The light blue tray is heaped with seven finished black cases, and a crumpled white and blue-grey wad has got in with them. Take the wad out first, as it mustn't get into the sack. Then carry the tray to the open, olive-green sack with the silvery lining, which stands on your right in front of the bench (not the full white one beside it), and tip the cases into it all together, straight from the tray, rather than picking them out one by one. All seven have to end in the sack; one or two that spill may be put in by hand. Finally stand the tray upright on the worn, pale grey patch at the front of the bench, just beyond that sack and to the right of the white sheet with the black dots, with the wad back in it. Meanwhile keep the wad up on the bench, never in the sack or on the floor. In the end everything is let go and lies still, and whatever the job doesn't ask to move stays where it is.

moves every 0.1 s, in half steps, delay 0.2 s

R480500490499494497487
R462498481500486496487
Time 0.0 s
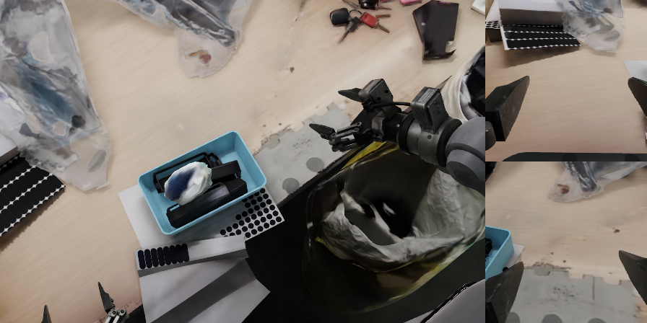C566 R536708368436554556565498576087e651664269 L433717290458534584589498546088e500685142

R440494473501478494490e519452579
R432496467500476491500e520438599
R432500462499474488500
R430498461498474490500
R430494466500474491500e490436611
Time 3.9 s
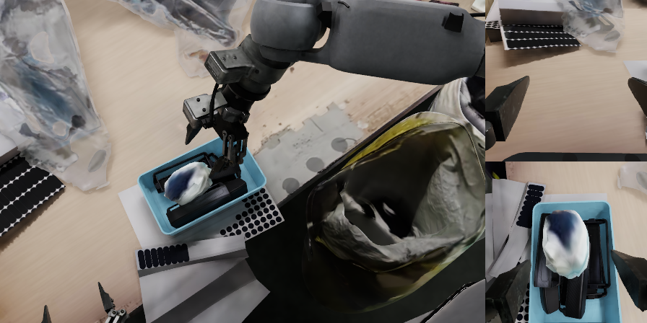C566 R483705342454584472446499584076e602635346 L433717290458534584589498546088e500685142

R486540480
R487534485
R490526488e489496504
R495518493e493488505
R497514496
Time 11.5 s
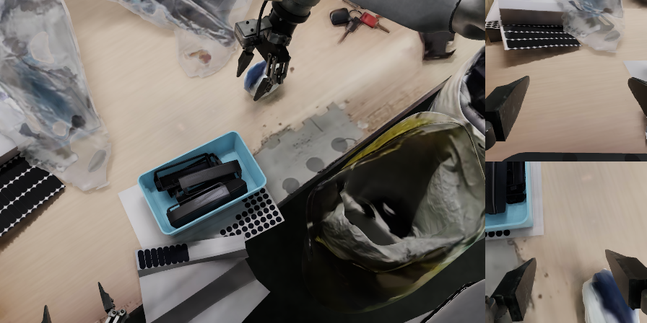C566 R502719383462587470452509587067e593627349 L433717290458534584589498546088e500685142

R479502456496498489500
R483504463495498491500
R488502474496498494500
R492502480498500495500
R492500480496500494500
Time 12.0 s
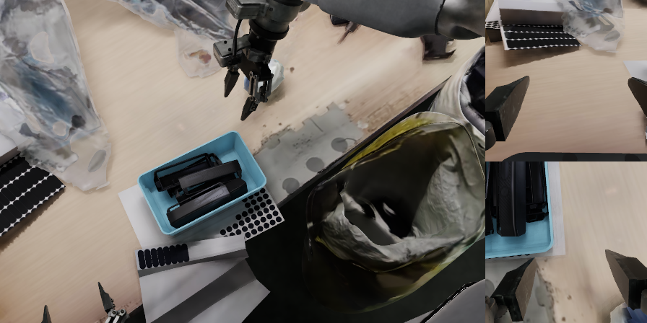C566 R498719375468589467452515586067e589625350 L433717290458534584589498546088e500685142

R490500480496500494500e480486504
R493500488e485484504
R498502495500500496500
R497502487499498493500
R493502483497498492500
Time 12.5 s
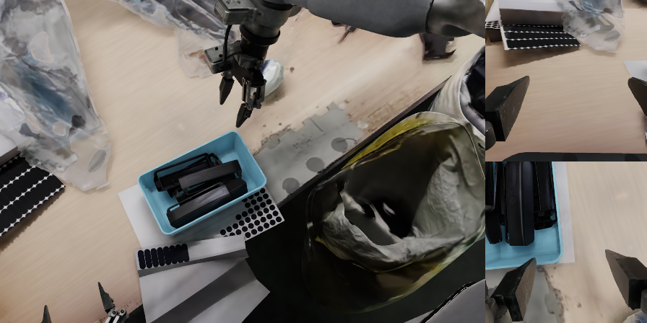C566 R496719372472589465453519586067e585623351 L433717290458534584589498546088e500685142

R495500491
R498500495
R500500496499502497500
R500500496e491486500
R500500496e491486500
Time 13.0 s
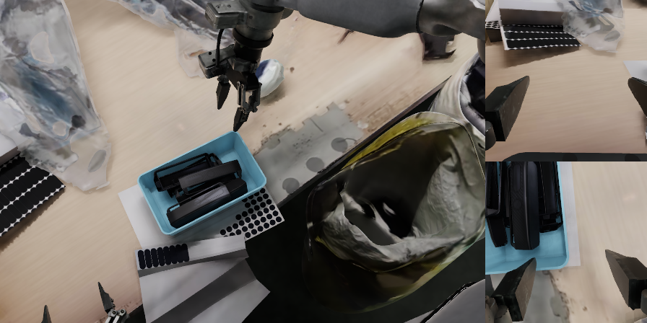C566 R496719370475590464454521586067e583623351 L433717290458534584589498546088e500685142

hold
hold
hold
hold
hold
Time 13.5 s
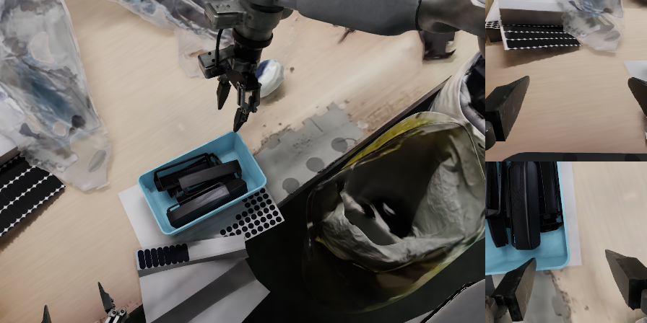C566 R495719370475590464454522586067e582621351 L433717290458534584589498546088e500685142

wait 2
R496512494500500500460
R494524490500500500460
R490544480498500499467
R489550477498500499486
R494538481
R495530487
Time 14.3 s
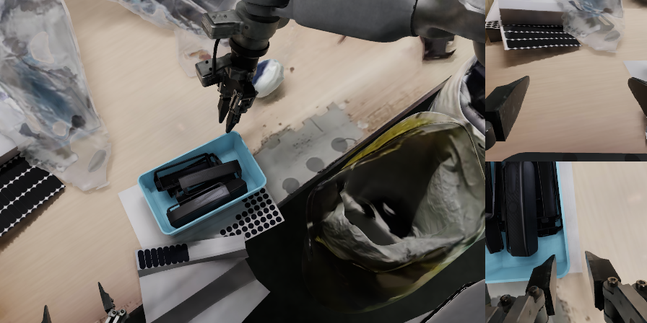C566 R493726367475590464454521586027e581624351 L433717290458534584589498546088e500685142

R493528488
R494528486
R495522488
R495516491
R495514493
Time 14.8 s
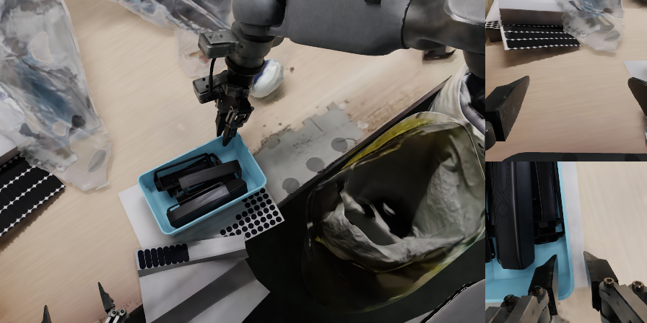C566 R492732364475590464454522586026e579627351 L433717290458534584589498546088e500685142

R495514493
R496516494
R496516494
R497512496e491498500
R497506496e493496501
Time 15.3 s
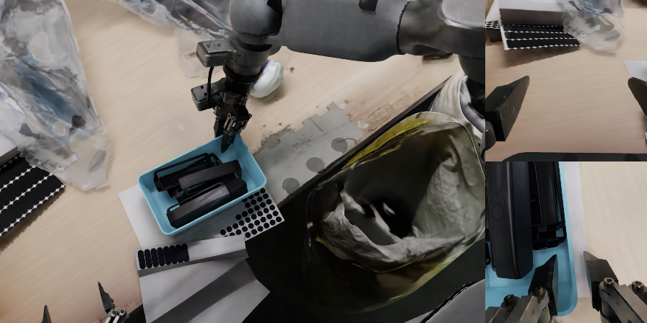C566 R491736362475590464454522586026e578628351 L433717290458534584589498546088e500685142

R503502504
hold
hold
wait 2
R501502503500500500473
R502502501500500500473
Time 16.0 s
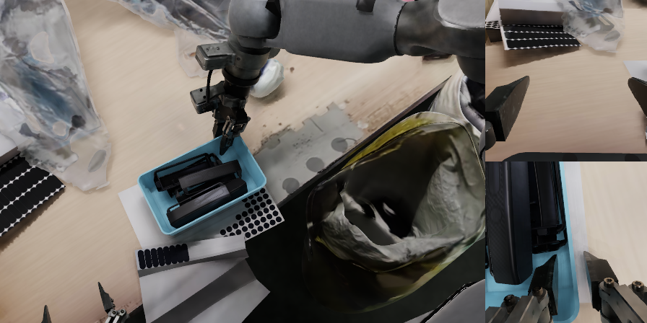C566 R491736362475590464454522586022e578628351 L433717290458534584589498546088e500685142

R500502500500500500482
hold
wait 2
R501488498
R503474499
R513442502
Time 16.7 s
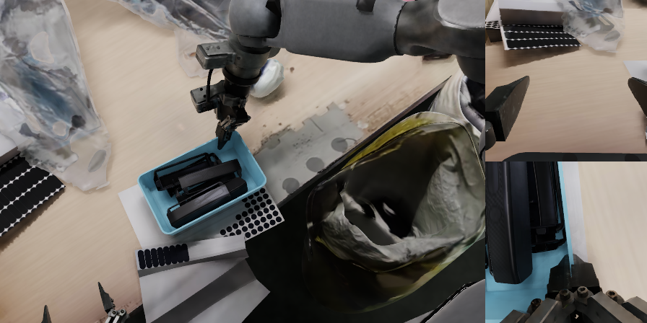C566 R491735362475590464454522586004e579626351 L433717290458534584589498546088e500685142

R521418508
R539408515
R553410519
R565436523
R565458521
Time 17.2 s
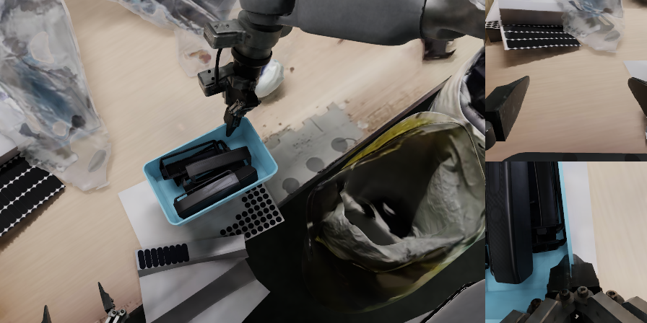C566 R499719364476590464454522586004e587620350 L433717290458534584589498546088e500685142

R565472518502500501496
R565478518
R566484519503500504496
R573488520
R550490511
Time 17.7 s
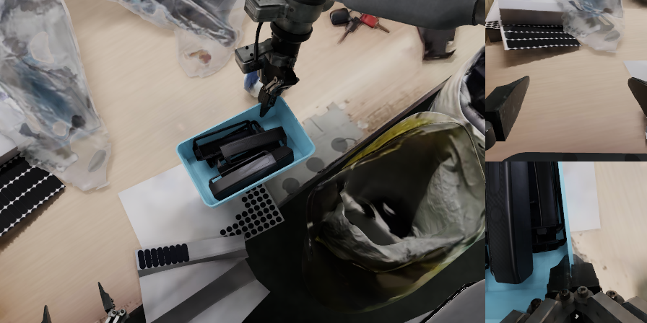C566 R515713370475591466454520586004e600616347 L433717290458534584589498546088e500685142

R547490512
R557490515502500501496
R574490523
R547490512
R545490513501502503496
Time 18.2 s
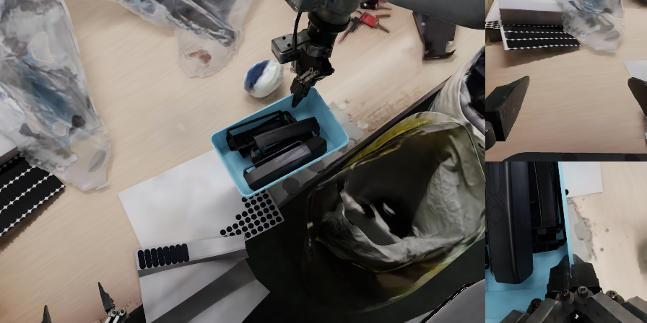C566 R530711374475591467454519587004e610615344 L433717290458534584589498546088e500685142

R558490517e537488480
R574490521501502503496e543488476
R547492514
R546490516502502501496
R556488517504502502496
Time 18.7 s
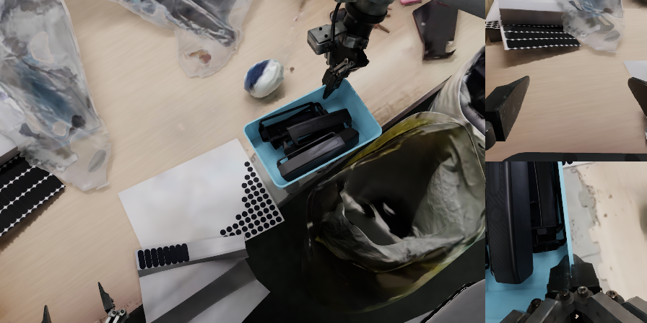C566 R543710378473591468454518587004e618614340 L433717290458534584589498546088e500685142

R557490519
R558490517
R564490520503500504496
R546492516
R540494513
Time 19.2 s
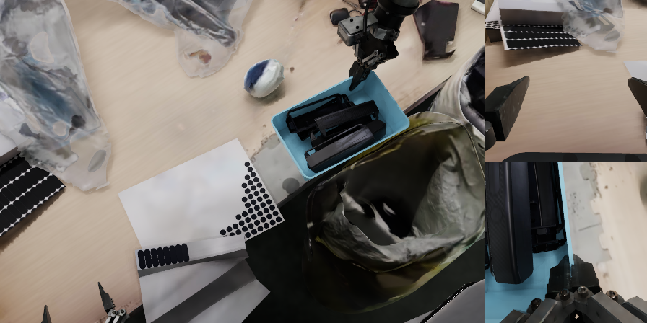C566 R558708382472591470454515588004e625614335 L433717290458534584589498546088e500685142

R544492515504502502496
R556492518
R548490515503502504496e522494482
R540492513e516494486
R538492514504502502496
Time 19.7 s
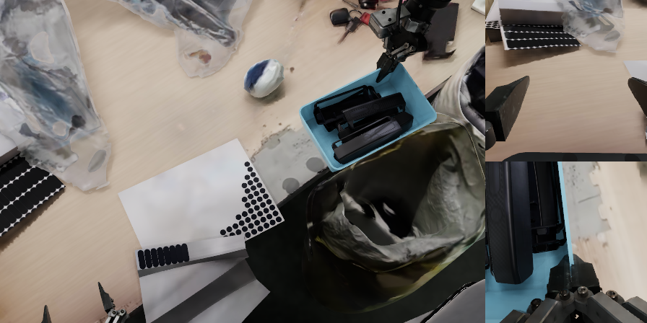C566 R568707385471592472454513588004e630615332 L433717290458534584589498546088e500685142

R525494508
R517494506501502503496
R515494505
R517496506503502504496
R511496505
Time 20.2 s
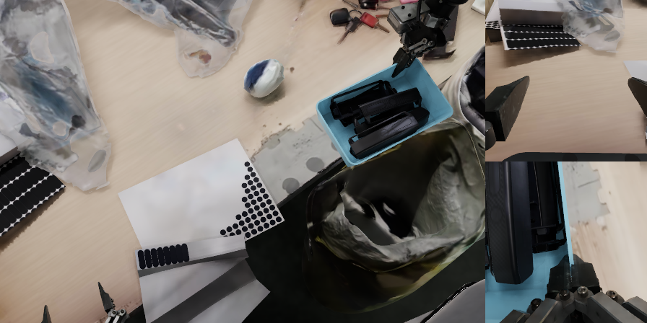C566 R575707387471592473455511589004e633615330 L433717290458534584589498546088e500685142

R509496504
R509494504e504490495
R513494504504502502496e506490492
R511494505
R506494501
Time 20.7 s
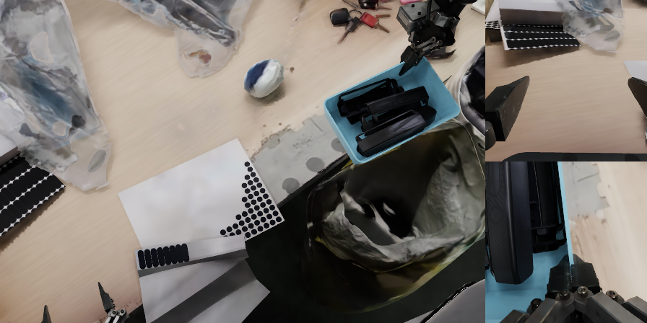C566 R578707388469592476456509589004e634614328 L433717290458534584589498546088e500685142

R503496499
hold
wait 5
R500494500506500505496
R501488498513500509496
R500478496524500514496
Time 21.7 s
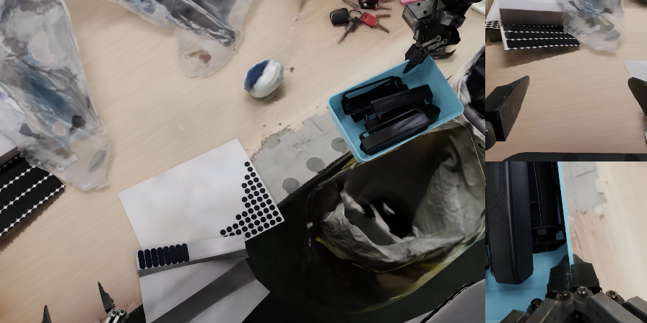C566 R579706388468592477456507589004e638616324 L433717290458534584589498546088e500685142

R497468492531500518496
R494460490536500522496
R493458492536500522496
R494460490537500520496
R495460491537500520496
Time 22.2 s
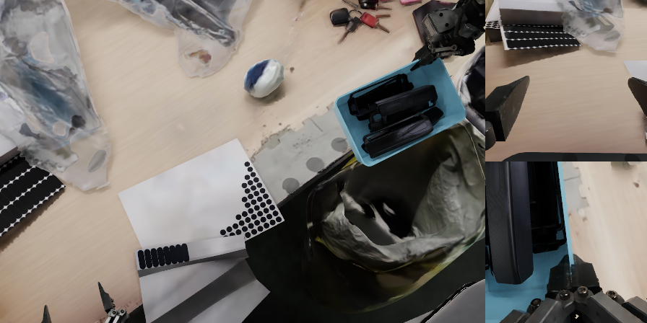C566 R581700387457590501457478587004e650628306 L433717290458534584589498546088e500685142

R496462489536500522496e532538402
R501462489537500520496e527526404
R513476478534500517496
R515482474534500517496
R515486469533502519496
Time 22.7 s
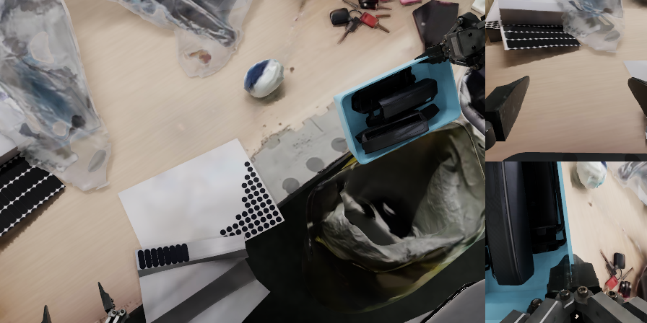C566 R581692386442576528463444574004e657642282 L433717290458534584589498546088e500685142

R513484469533502519496
R514484467533502519496e485540386
R513486469535500519496e478536391
R518492464533500519496
R518494464531502519496
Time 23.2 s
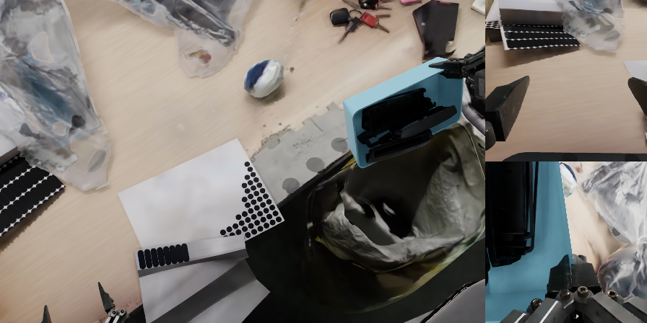C566 R584688380432554549473419552004e655654254 L433717290458534584589498546088e500685142

R516490463532502520496
R519490460534502521496e443548412
R522492460534502521496e494456426
R523500462529502519496
R518514464517500511496e538400476
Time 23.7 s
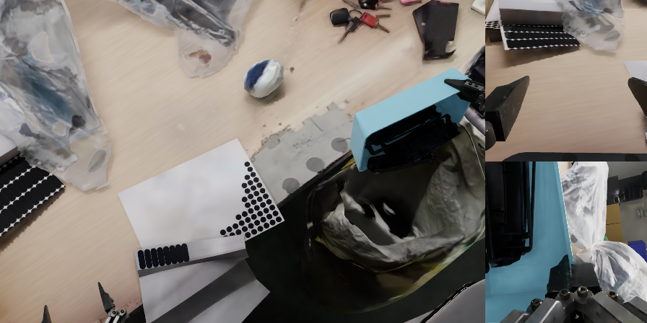C566 R588684371425522563490403521004e647660233 L433717290458534584589498546088e500685142

R514518467512498508496e519440485
R511512472513498506496
R513506478512500508496
R514502485512502508496e501488494
R511504487508502506496e509480500
